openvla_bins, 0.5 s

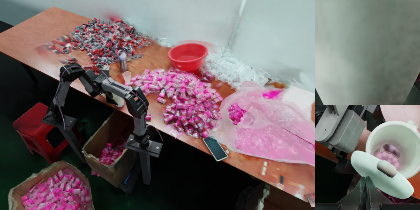R -319 -116 1291, 9 -26 96, 99 9 -6, 0. L -275 -32 1447, 83 45 -33, -56 65 -52, 63. Camera 1155, 0 -63 -78

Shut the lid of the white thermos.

146 117 148 128 129 128 0 128 128 127 128 128 128 65
